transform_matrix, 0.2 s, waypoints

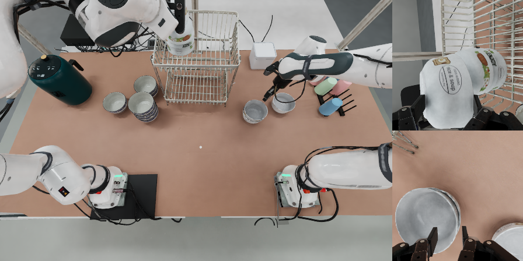R 448 -394 150, -12 18 -98, 64 -74 -21, 40. L 546 124 568, 77 -11 -63, -62 8 -78, 73. Camera -55 18 936, 36 1 -93, -1 -100 -2
right matrix: 0.762 0.637 -0.118 0.448 0.647 -0.741 0.180 -0.394 0.027 -0.214 -0.977 0.150; gripper: 0.040
left matrix: -0.136 -0.620 0.772 0.546 -0.991 0.078 -0.112 0.124 0.009 -0.780 -0.625 0.568; gripper: 0.073

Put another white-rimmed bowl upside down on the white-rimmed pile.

right matrix: 0.756 0.640 -0.136 0.450 0.655 -0.740 0.154 -0.398 -0.002 -0.206 -0.979 0.139
left matrix: -0.180 -0.504 0.845 0.579 -0.984 0.095 -0.153 0.111 -0.003 -0.859 -0.512 0.540; gripper: 0.033
